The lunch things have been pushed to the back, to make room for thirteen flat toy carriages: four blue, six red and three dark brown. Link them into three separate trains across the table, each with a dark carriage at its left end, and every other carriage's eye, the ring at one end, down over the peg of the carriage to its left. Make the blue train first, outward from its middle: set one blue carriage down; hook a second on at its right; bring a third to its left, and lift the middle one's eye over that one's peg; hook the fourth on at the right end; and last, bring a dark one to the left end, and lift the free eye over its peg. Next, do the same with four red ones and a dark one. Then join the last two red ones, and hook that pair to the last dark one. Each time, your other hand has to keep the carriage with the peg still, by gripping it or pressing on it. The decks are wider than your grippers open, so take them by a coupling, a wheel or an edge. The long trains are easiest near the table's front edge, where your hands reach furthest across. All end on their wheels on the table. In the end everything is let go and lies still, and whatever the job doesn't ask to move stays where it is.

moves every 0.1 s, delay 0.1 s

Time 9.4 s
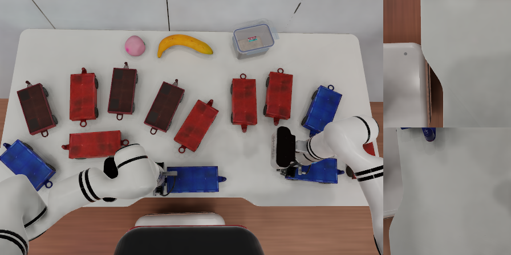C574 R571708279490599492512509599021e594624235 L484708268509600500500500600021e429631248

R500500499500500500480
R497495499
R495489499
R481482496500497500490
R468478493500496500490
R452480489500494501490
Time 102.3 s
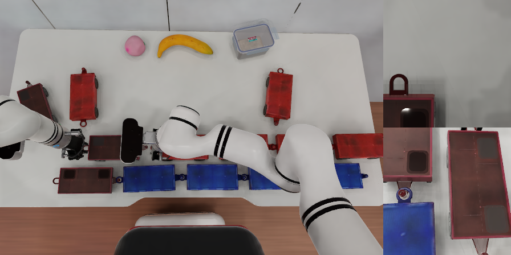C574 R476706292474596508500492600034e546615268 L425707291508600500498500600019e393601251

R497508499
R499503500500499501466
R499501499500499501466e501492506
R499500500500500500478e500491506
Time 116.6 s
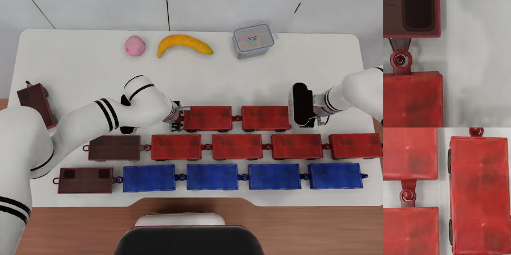C574 R586695315500599512499488599035e600598257 L496701313519597516500484599035e437604272

R516480496 L472469499498490501500
R515488498 L460479500496482501500
R509496498 L441489499493472501500
R504499499 L431492498491464500500
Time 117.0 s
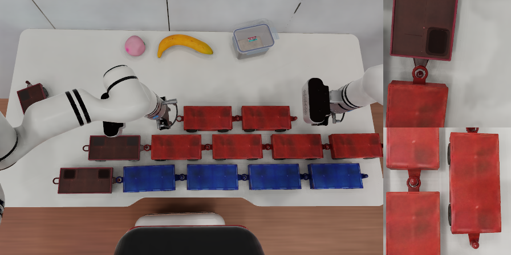C574 R591689315500599512499488599035e603594255 L483691312516598515476489597035e425599273

L423494498491460501500
L424494497491460501500
L424494497492461502500
L424495496492460503500
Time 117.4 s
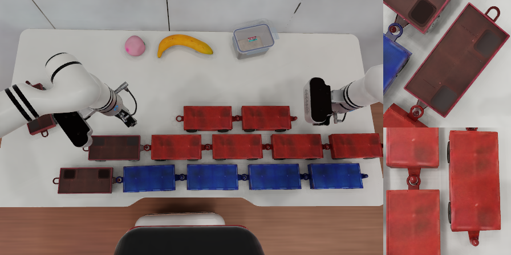C574 R591689314500599512499488599035e603594255 L453688311508599509427500569035e409596268

L425496496493460503500e472499482
L425496496494459504500e476500482
L424498494495459505500
L426498495496460505500
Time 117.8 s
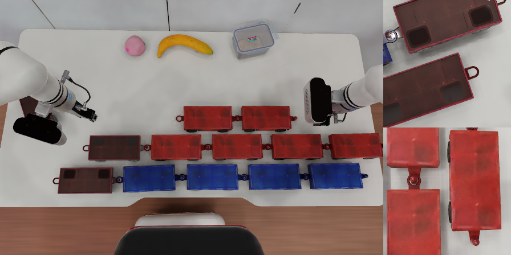C574 R591689314500599512499488599035e603594255 L424687309500600504401499517035e400594262

L428498495496461505500
L430498495497462505500
L449498496498472504500
L466499496499481503500
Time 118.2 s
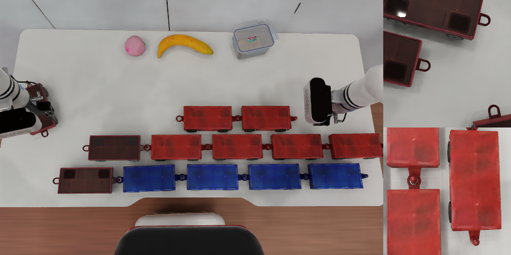C574 R591689314500599512499488599035e603594255 L397686308493600498406493467035e396593259

L486499498500491501500
L495499499500497501500
hold
hold
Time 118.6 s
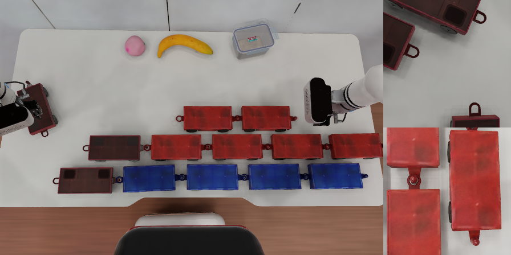C574 R591689314500599512499488599035e603594255 L394686308492600497409492459035e396593259

L498500499
L498500499
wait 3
R489499499 L501506495
R477499499501500501500 L503512490
R453498500501498503500 L504524484
R437498500501498504500 L505533481
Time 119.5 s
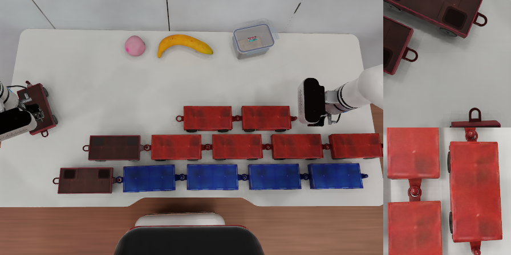C574 R583689314499599512501488599035e601594257 L395690305491600497409491459035e395595257

R425497499502497505500 L503537484
R425498498502497504500 L501536491
R425499498502496504500 L499530498
R424499499502496505500e468519518 L501524500
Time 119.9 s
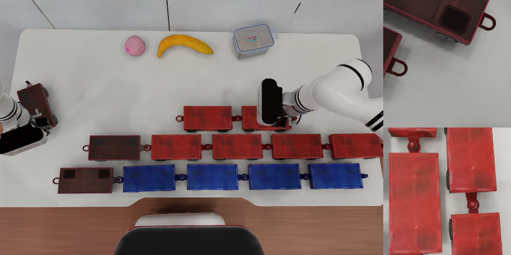C574 R553688313492599514501486599035e594598263 L395704300491600497409491459035e396601255

R424499498501497505500e463521518 L501515501
R422500497501498505500 L502509502
R423500498502497504500 L501504501500500499466
R426500498502497504500 L502501501500500499466
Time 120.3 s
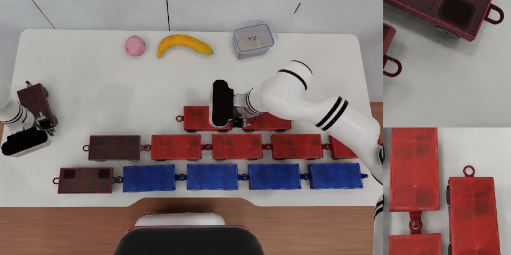C574 R524688312486598516500484599035e580604269 L394708301491600497409491459023e398604255

R444500498501498503500 L503500501500500499477
R460500498501498503500 L503500501500500500482
R482501499 L503501500500500500482
R492500499 L502501500500500500482
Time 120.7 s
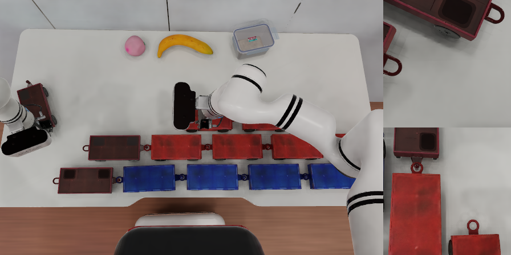C574 R507688311482597517499483599035e569605273 L395708301492600497409491459019e398604256

hold
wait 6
L502493500500502499490
L503486500500504499490
L508473500500514500490
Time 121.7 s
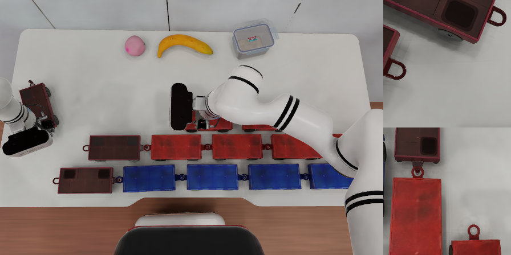C574 R507688312482597517499482598035e568606273 L396706301493600497408492462019e397602255

L514463499500524501490
L521465501501535501490
L523470502501541501490
L528481505501542501490
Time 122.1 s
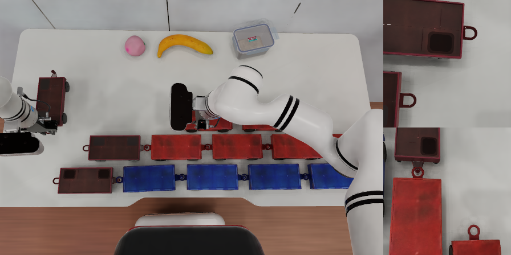C574 R507688312482597517499482598035e568606273 L406693301492600501401492509019e393596255

L529488508501542501490
L532495511501543500490
L534497514501543500490
L538499516500543500490
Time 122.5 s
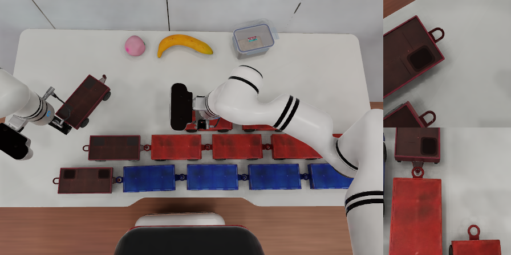C574 R507688312482597517499482598035e568606273 L418691304494600506425491566019e396594258

L541500518501543500490e521507516
L544503519501541499490e524510516
L544505517500540500490
L537512515500530500490
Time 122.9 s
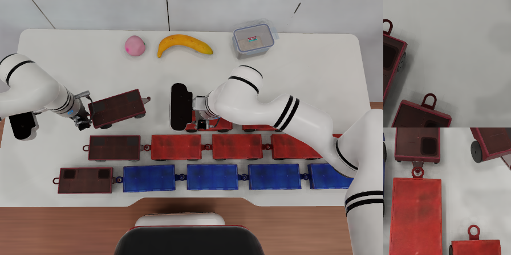C574 R507688312482597517499482598035e568606273 L434692311498600509478491597019e404597264

L532519511500521499490
R493504501 L519526504500510499490
R487508502 L513529501
R476516502 L505525499
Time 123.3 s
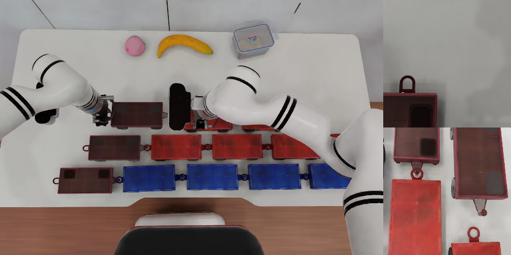C574 R504689312482597517499482598035e564607273 L443701314500600509495491599019e412602267

R468523503 L504520499
R472529503 L502512500
R481532503 L502507499
R493530503 L500503500
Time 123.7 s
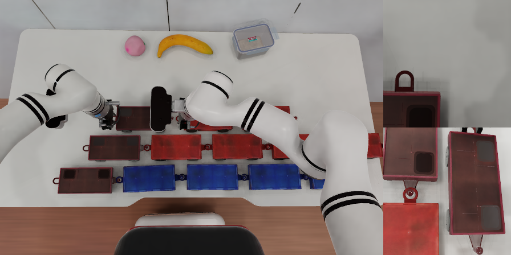C574 R495700314482597517499482598035e554610272 L445707314501600509495491599019e415605267

R495525502
R499516501
R500509500
R500504500500500500465
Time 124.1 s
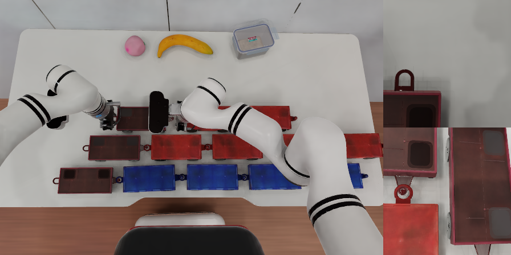C574 R494707315482597517498482598035e549612270 L445707314501600509496491599019e416606267

R501502500500500499465
R501501500500500499478
R501501500500500500480
R502500500500500500480
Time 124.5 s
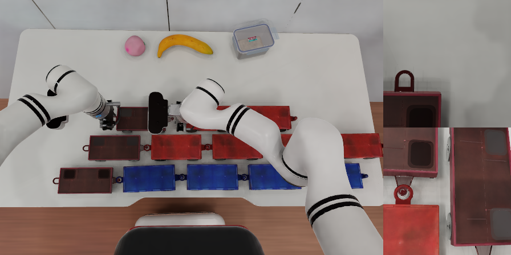C574 R493707315482597517498482598021e549612270 L444707314500600509496491599019e416606267

R502500500500500500480e501496502
R502501500
hold
hold
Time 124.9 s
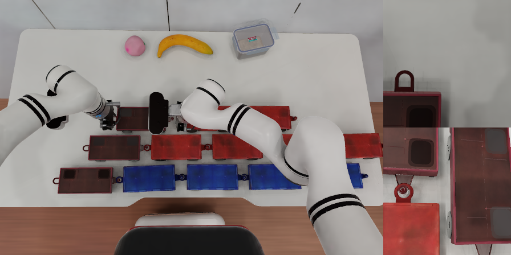C574 R494707315482597518498482598021e549612271 L444707314500600509496491599019e416606267

hold
hold
R500496500
R500492500
R498488501
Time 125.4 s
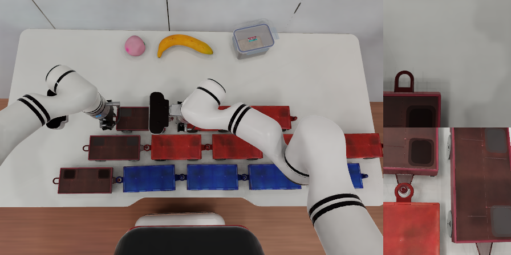C574 R494706315482597517498482598021e549611271 L444707314500600509496491599019e416606267

R497486501
R491489500
R486495499
R485499498
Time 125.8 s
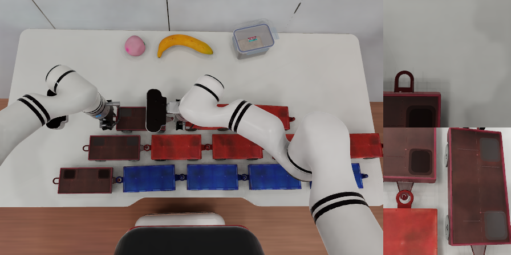C574 R491703315482597517498482598021e549609272 L444707314500600509496491599019e416606267

R488500498
R493504500e491496501
R496508500e492497500
R498508501
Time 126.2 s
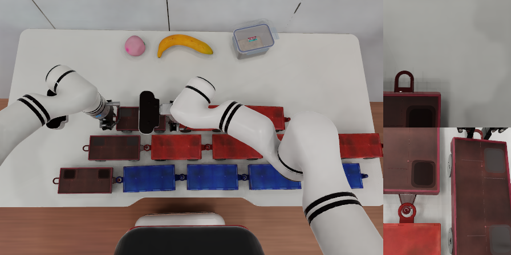C574 R489705314482597517498482598021e545609272 L444707314500600509496491599019e416606267

R498506501
R499503500
hold
hold
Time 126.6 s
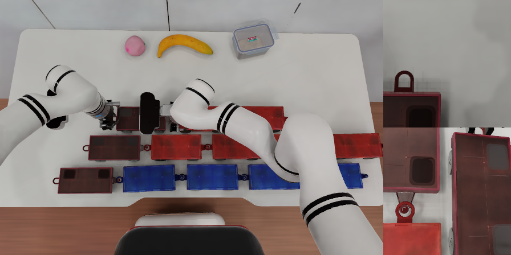C574 R489707314482597517498482598021e544609271 L444707314500600509496491599019e416606267

hold
hold
R499500500500500500516
R499500500500500500516
R499500500500500500513
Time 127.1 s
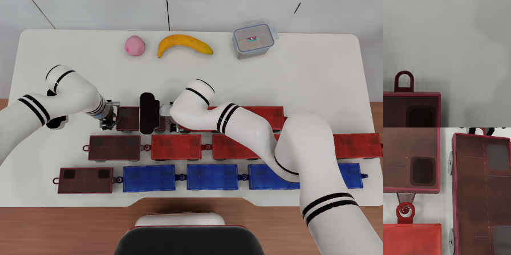C574 R489706314482597517498482598033e544609271 L444707314500600509496491599019e416606267

hold
hold
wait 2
R502492499 L500500500500500500517
R503484498 L500500500500500500517
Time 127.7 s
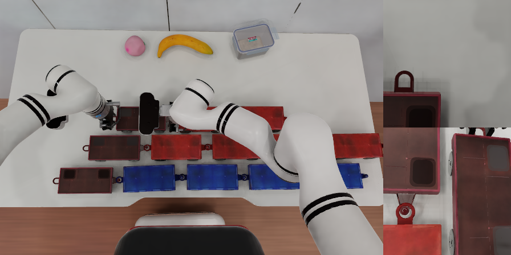C574 R488705314482597517498482598035e546608272 L444707314500600509496491599020e415605267

R508472497 L500490499500500500515
R512465495 L500481498
R527470494499500498500 L498468496
R540479492498500497500 L497458494
